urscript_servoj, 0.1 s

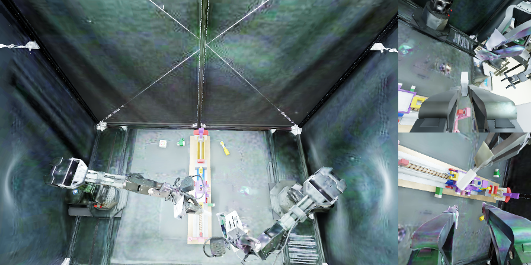R joints 39 -2 3 -44 84 19, -120 -86 300, 47 49 -74, 74 24 63, 29. L joints -5 -10 26 -43 15 10, -85 -3 265, -28 -84 -46, -84 -2 55, 8. Camera -208 17 1216, 45 -1 -89, 2 -100 2
servoj([0.6760, -0.0375, 0.0469, -0.7701, 1.4579, 0.3362]) # right
rq_move(131) # right
servoj([-0.0921, -0.1763, 0.4493, -0.7520, 0.2691, 0.1738]) # left
rq_move(220) # left

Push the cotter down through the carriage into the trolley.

servoj([0.6848, -0.0645, 0.1051, -0.7620, 1.4441, 0.4495]) # right
rq_move(128) # right
servoj([-0.1501, -0.1684, 0.4961, -0.6782, 0.1096, 0.0305]) # left
rq_move(255) # left
